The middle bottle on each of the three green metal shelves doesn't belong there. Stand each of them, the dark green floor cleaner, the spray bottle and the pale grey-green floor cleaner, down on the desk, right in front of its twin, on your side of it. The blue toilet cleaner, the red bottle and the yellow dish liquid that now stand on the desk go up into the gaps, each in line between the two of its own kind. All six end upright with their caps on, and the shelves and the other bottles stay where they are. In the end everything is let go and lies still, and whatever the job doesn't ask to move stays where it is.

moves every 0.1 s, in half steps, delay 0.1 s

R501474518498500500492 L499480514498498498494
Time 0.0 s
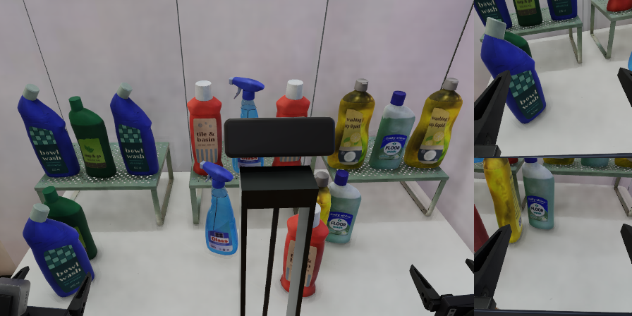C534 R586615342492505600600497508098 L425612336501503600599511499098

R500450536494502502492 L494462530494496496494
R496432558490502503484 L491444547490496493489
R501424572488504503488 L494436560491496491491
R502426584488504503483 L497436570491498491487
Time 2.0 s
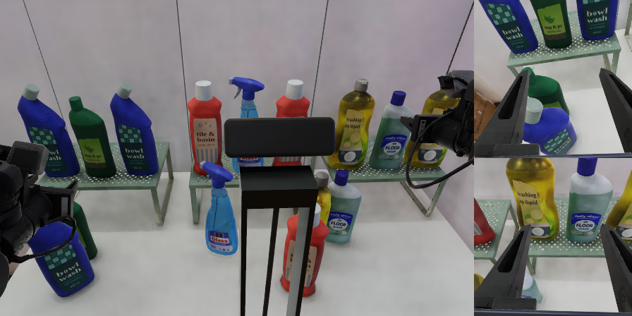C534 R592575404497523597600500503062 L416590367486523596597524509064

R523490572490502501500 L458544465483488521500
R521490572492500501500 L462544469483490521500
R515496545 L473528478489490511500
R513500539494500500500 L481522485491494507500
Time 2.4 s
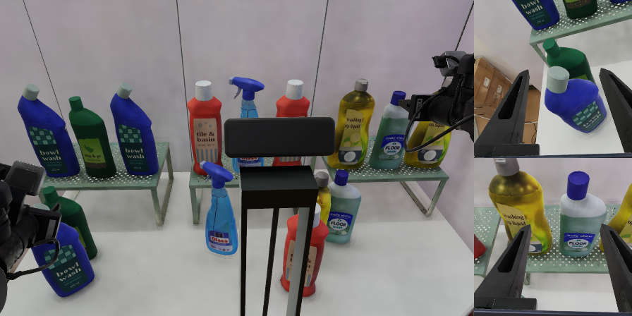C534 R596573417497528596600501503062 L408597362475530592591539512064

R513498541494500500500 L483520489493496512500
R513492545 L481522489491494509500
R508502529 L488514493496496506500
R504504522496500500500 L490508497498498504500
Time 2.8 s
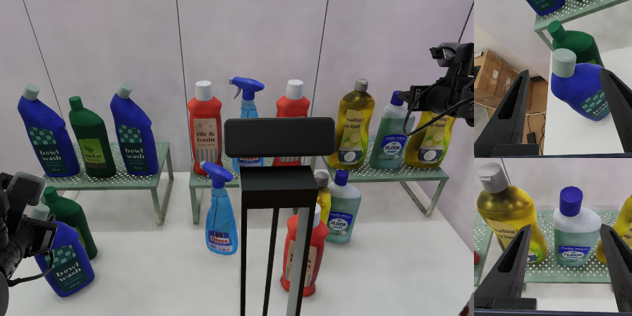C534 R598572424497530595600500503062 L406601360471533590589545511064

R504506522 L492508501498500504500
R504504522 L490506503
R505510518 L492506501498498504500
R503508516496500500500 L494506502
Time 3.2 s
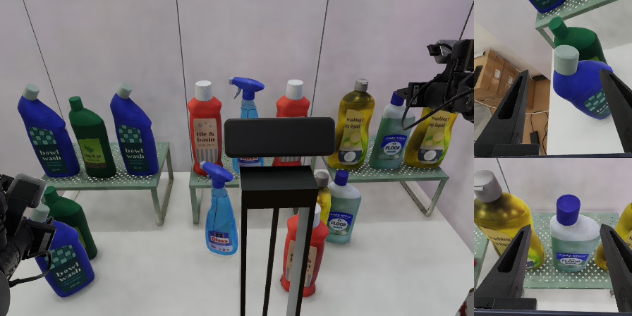C534 R599572427497531595600500503062 L405602360471534590588547511064

R503506516 L496504504
R503504518 L494506502498498504500
R503506514 L494506502
R501506508 L496502502
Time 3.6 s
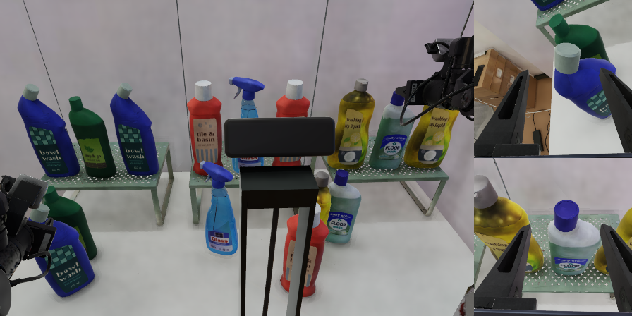C534 R599572431497532595600500503062 L404604361470534589587548510064

R500506504
R500504502
R500504502
R500504502
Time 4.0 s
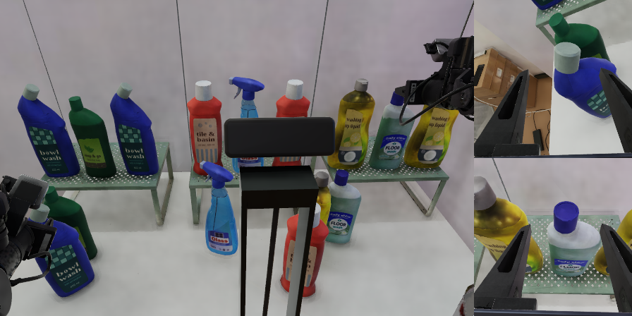C534 R599572431497532595600500503062 L404604361470535589587549510064

R500506502
R500506502
R500506500
R500506500
R500504502
hold
R500506500
R500506500
R501524522 L493516520
R501538540496500502500 L488528535
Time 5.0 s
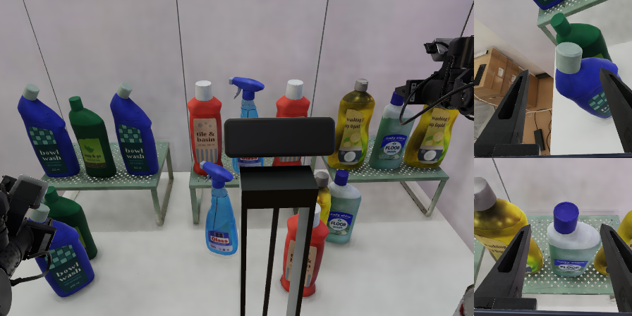C534 R599572432497531595600500503062 L403604362469533589586549511064

R501544540494500502500 L490536531
R502538536 L492530526
R500526530 L492522526
R498518526 L492522524
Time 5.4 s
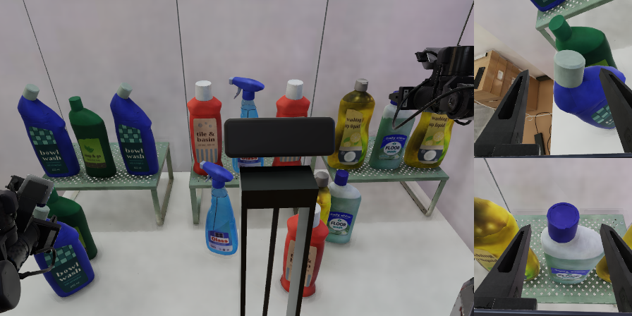C534 R600579439497533594600500503062 L401608368469533589586550511064

R497518522 L495520518
R497518520 L495514514
R497514516 L495512512
R499512514 L495510512
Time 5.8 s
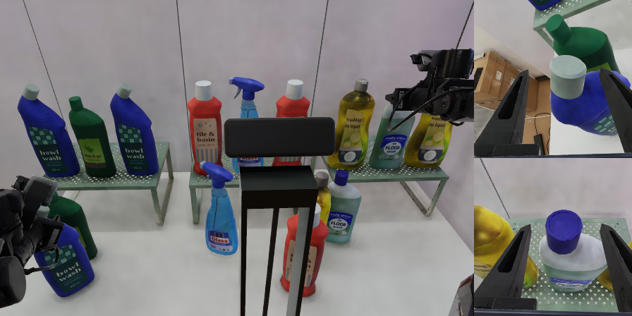C534 R600582442497533594600500503062 L400612371470534589586550510064

R499512514 L497512510
R497514516 L497510512
R497512512 L497508510
R497508508498500502460 L498504504500502500460
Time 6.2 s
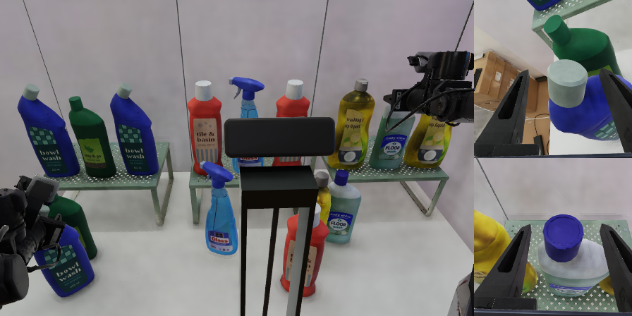C534 R600583445497533594600500503062 L399613374470534589586550510064

R498504504498500502460 L500502500502500500460
R498502502498500502460 L500502500502500498460
R500506500498500500471 L500502500500500498469
R500504500498500500471 L498502500498500498470
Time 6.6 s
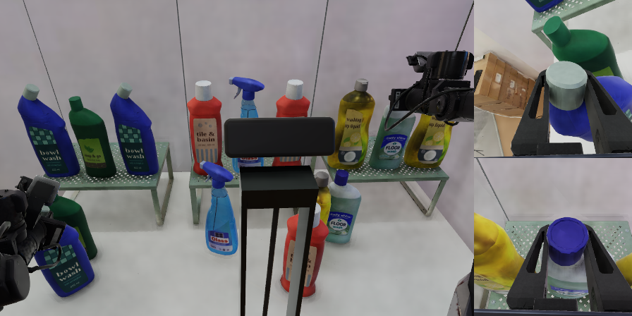C534 R600583445497533594600500503029 L399613374470533589586550510030

R500504502498500502471 L500502500498500498470
R498504502 L498502498500500500470
R498504500
R498504500
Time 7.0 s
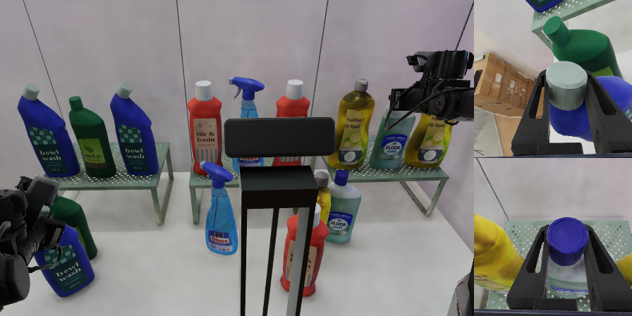C534 R600583445497533594600500503029 L399613374470533589586550510030

R500504500
R500504500
R500504500
R498506500
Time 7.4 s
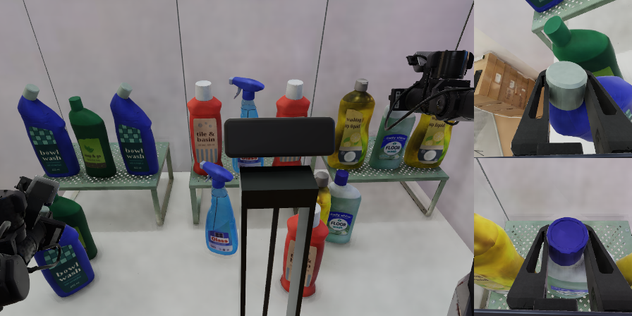C534 R600583445497533594600500503029 L399613374470533589586550511030

R498506500
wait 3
R500478502508500499490 L500490504504500500490
R500450504516500497490 L499478508508500503490
R499434492512500499490 L497462510510500505490
R499416480510500499490 L499450512514500505490
R495414456512496497490 L501436510514502505490
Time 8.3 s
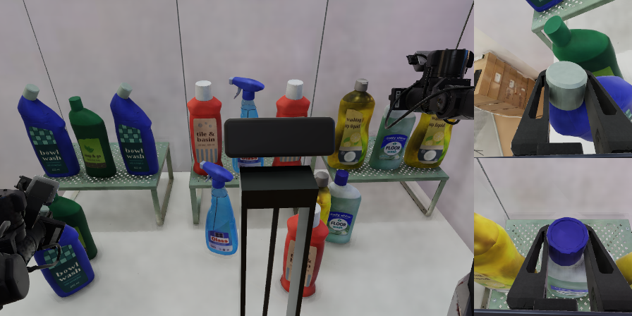C534 R600583445497535593600501503029 L399613374470534589586550510030

R492418437516494497490 L505420510514502505490
R487440425514494497490 L513408517518506507490
R487460425512494497490 L520402523522510507490
R483474429512492497490 L528414524520512505490
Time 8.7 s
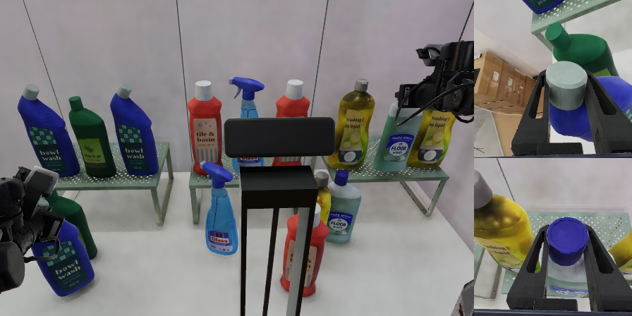C534 R598577433493535593600501507029 L400609374472536589587549508030

R481478431512492497490 L538428525518514505490
R481484433512492497490 L544438527518516505490
R478488436512492497490 L546442527518518503490
R476492440512492495490 L546446527518518503490
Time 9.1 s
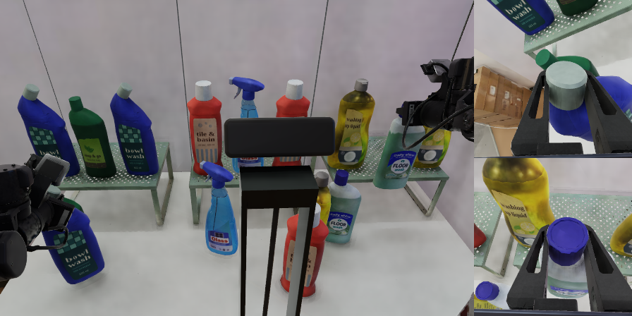C534 R594581420488536593599502512029 L407604378480535591587549500030

R474496442512490495490 L544452529516516503490
R470500444514490497490 L546452529516518503490
R467504448512490499490 L546450531518518501490
R463506453512490499490 L546450531520518501490
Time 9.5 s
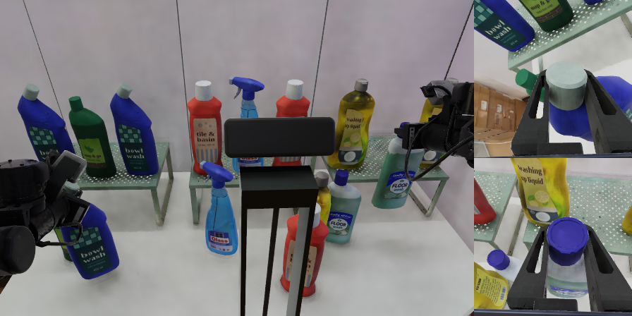C534 R589588409484536592599501517029 L416605381490536593586549490030

R459508457512490497490 L548450531520518501490
R454510463514490499490 L548452531520518501490
R454512467514490499490 L548456531520518499490
R452514473512490499490 L540464529520516499490
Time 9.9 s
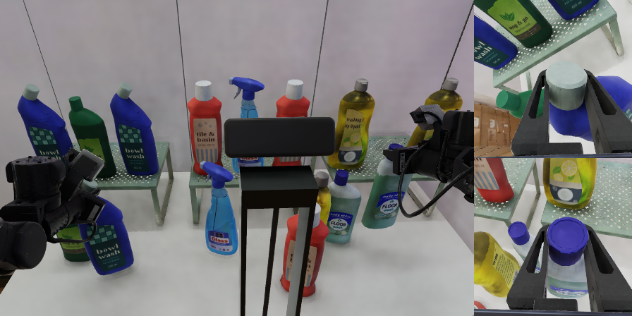C534 R581596400478535591597501523029 L424606385500536593585549481030

R449514477512490501490 L534474524520514499490
R447514480514488501490 L525482518516508499490
R449518485514490501490 L519484515516506499490
R453524489512492503490 L513478513518504499490
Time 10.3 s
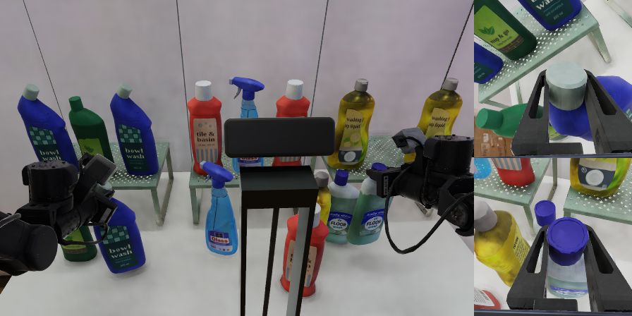C534 R572605395473534590596500529029 L429610387506536593584549476030

R455530491510492503490 L509472513518504499490
R466526494510492501490 L507470513518502499490
R476518498510494501490 L505468512518502499490
R486508503510498503490 L507468513518502499490
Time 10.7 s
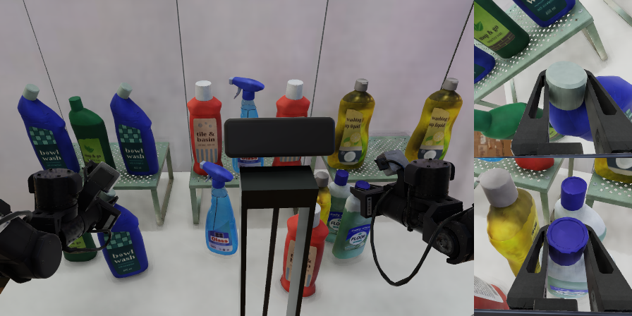C534 R565615392468533589594501534029 L430613387507535593584549475030

R490502505510498503490 L505474510514502499490
R493498508510500501490 L506480506510502501490
R495496508510500501490 L504486504506500500490
R496496506508500501490 L504492502504502500490
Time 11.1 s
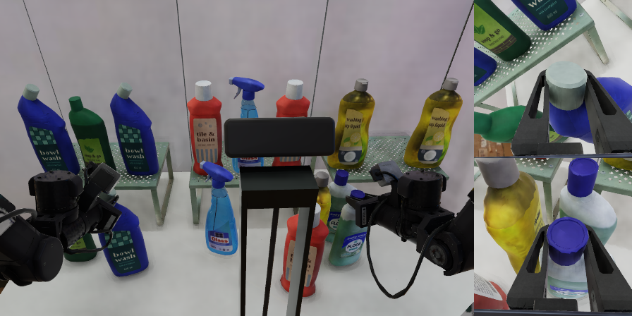C534 R564620391468533589594501534029 L430613388507533594584549476030

R498498504504500500490 L504498500500502500490
R500506500500500500490 L502502498
R500514496496500498490 L504508496496502500490
R500510498496500498533 L504504498498502500535
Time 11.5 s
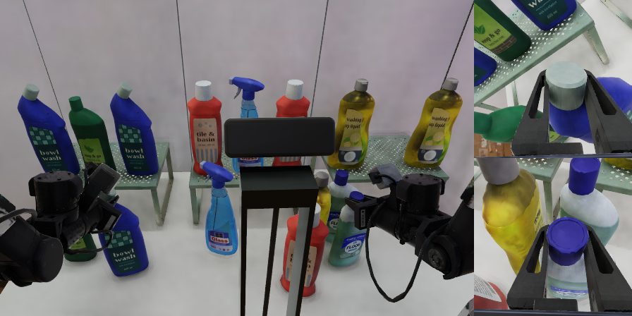C534 R563621391468532589594500534029 L430613388507533594584550476030

R500508500498500500533 L504502500498500500535
R502506500498500500527 L504502500498502500528
R500502500498500500508 L504500500500502500508
hold
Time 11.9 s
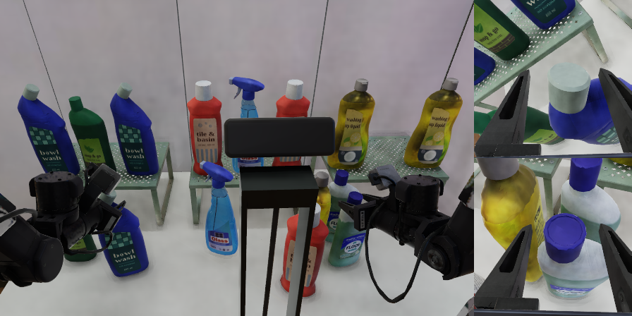C534 R563622391468533589594501534060 L430614387507534594584549476063

L504498500
R500496502
R500496502 L502496500
R505484490 L501482488
R507470478 L502468476
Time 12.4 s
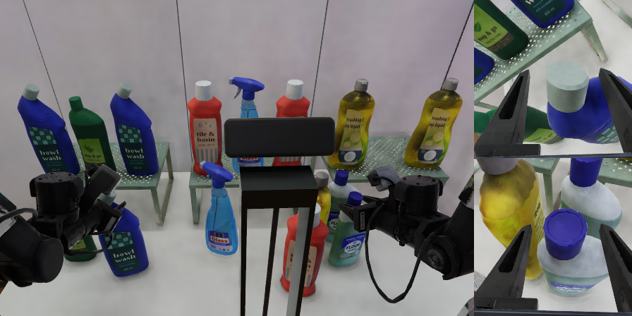C534 R563623390468535588594501534061 L430615387508535593583549475063

R512448467 L500446464
R515438461 L499432458
R517428457506500500500 L499424452
R519424455506500500500 L497422450
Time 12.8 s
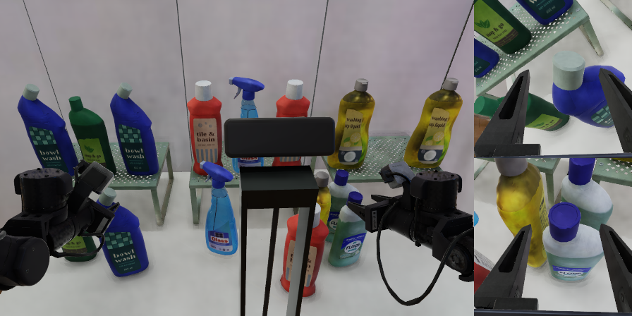C534 R566615383468537587594502534061 L430608379507536593584549474063

R512448475506500500500 L500444470
R505474492506500500500 L501470490
L502494498
hold
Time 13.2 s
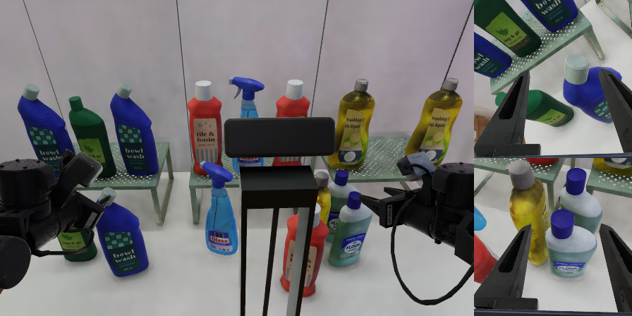C534 R568607379468534589594501534061 L429599375508534594584549476063

hold
hold
hold
hold
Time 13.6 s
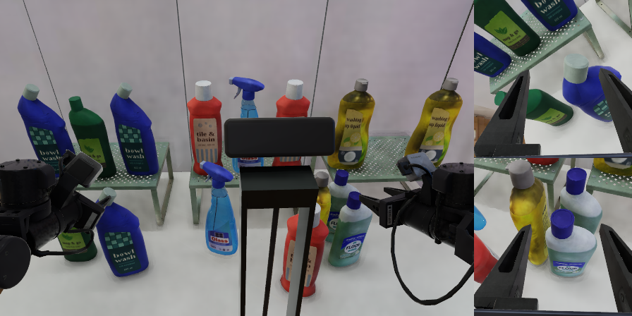C534 R568607379468534588594501534061 L429599375508534594584549475063

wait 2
R492498503500498500500 L489486519499494492500
R485498507500496500500 L477476541499488486500
R479496509498494500500 L468468556499484484500
R477494508498492500500 L468472558495482482500
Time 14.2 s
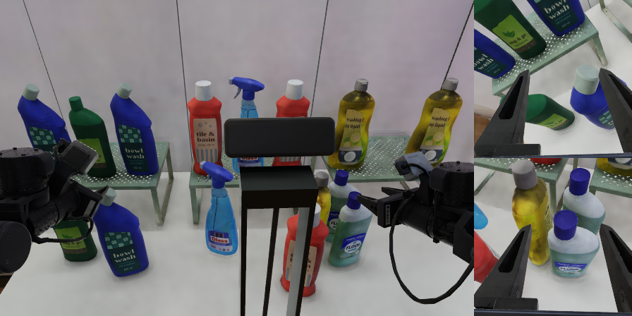C534 R566607379466534588593501536061 L427595379505533594587544479063

R475494510498490498500 L468470560497482482500
R475496510498490498500 L468468560499482486500
R473494512498490500500 L466472558497482486500
R473494512498488500500 L466470558497482486500
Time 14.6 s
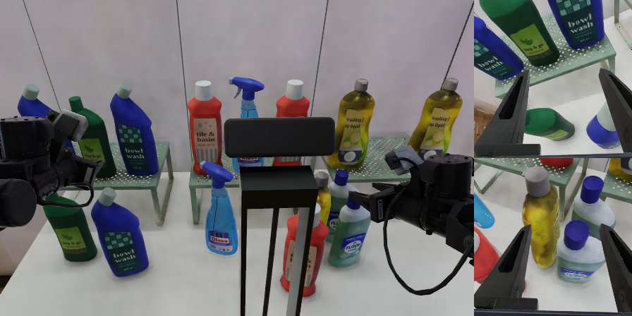C534 R562606381462536585591500541061 L421589390499535594594532489063

R475494512498488498500 L466470558499482486500
R479496513496488498500 L466470558499484486500
R479496511498488498500 L464470558499482486500
R483496513498492500500 L464470560499482486500
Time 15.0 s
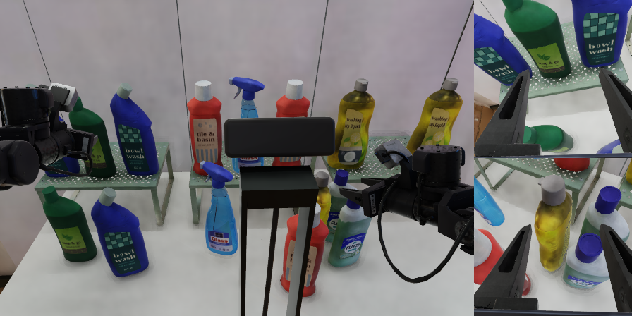C534 R558605383455537581588500548061 L416583400494536593597523498063

R485498511498492500500 L466470560501484486500
R487498511498492500500 L466474558501482486500
R493498508 L475486536501488490500
R495500508500498498500 L480490533501490492500
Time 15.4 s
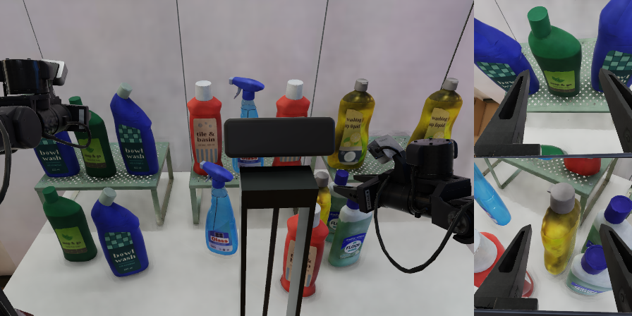C534 R555605385450539578584501554061 L410576412486536592599512510063

R493500508 L480488531499490490500
R493502508500496500500 L480486535501490490500
R494500506 L482494527501490492500
R495502508 L486500523500492494500
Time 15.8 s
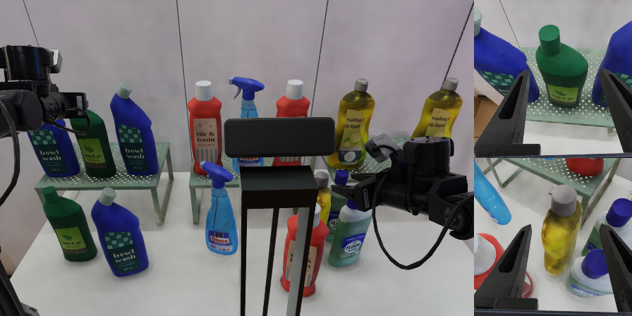C534 R554605386449539576583500555061 L407574417483537592599506516063

R495502508 L489504519500494494500
R495502508 L489504517498496496500
R496502506 L489504515498496496500
R494502506 L489502517500494496500
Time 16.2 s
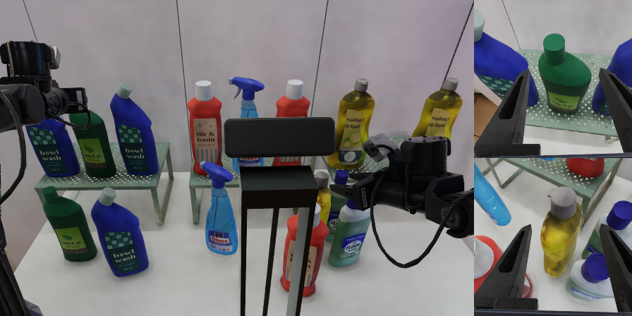C534 R553606387449539576583500556061 L405573421482537591598503518063

R494502506 L491504517500494496500
R496502506500498500500 L491506513
R498502504 L493506508
L496504504
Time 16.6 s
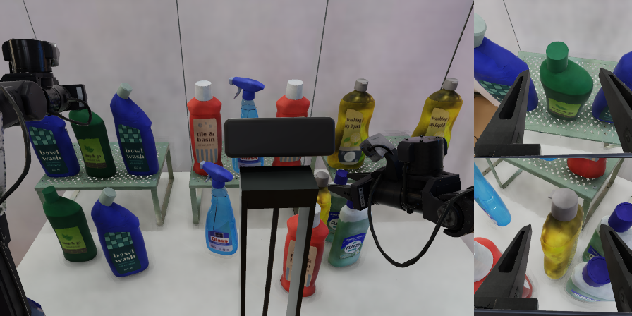C534 R553606388448539576583500556061 L404573423481537591598501520063

L496504502
L496504502
L496506502
L496504502
L496506502
L496506502
L496506502
L496504502
L496506502
L498504502
hold
L498504500
R489514517 L491518521
R478524533 L485530539500498498500
R480530529 L485532541
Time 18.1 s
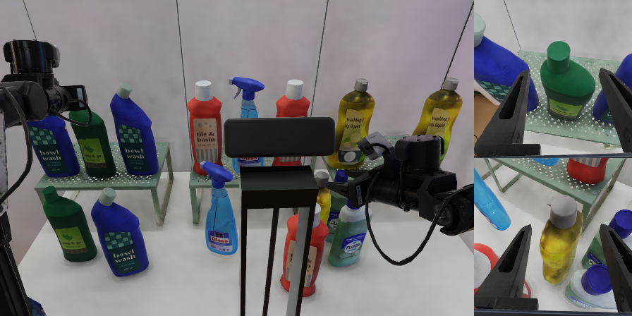C534 R552606389448538576582500557061 L403574424481538591598501521063

R482528523 L488526535
R485520521 L490514529
R487520517 L490510527502498498500
R489518515 L492510524
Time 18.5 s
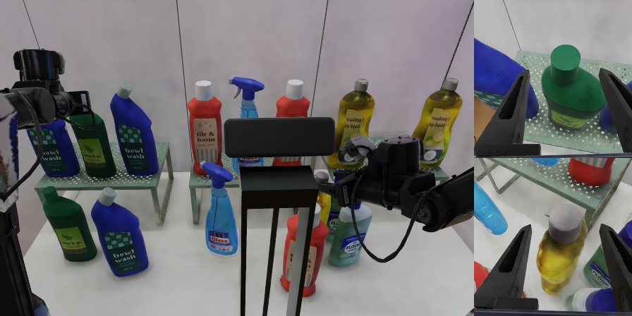C534 R548611395448539576582500557061 L401581431480539590598500522063

R491512511 L493508520
R493510510 L495508516
R493508510 L495506514
R493510512 L495506516
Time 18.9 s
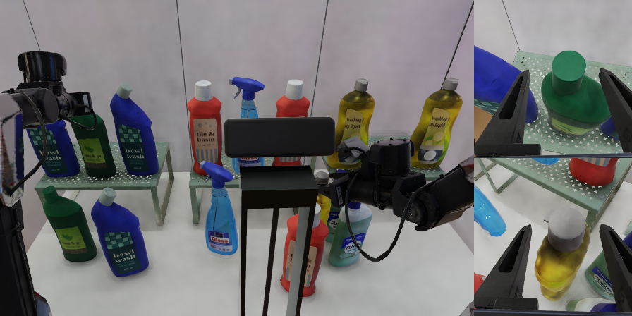C534 R546613398448539576582500557061 L400583434480540589597500522063

R493510512 L495504518
R495508508 L497502514
R498504504498502500460 L497498510504500500460
R498500502500502500460 L498496506504500500460
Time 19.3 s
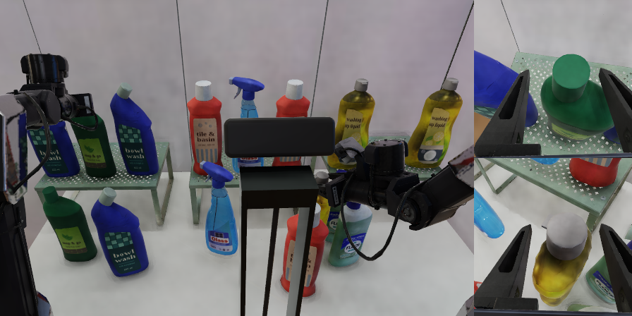C534 R545615399448539576582500557054 L399584436479540589597500523056

R500500500500502500460 L498496504502500500460
R500502500498502500468 L498496502502500500467
R500502500500502500468 L498496502502498500467
R502500500500500500468 L496496502502498500468
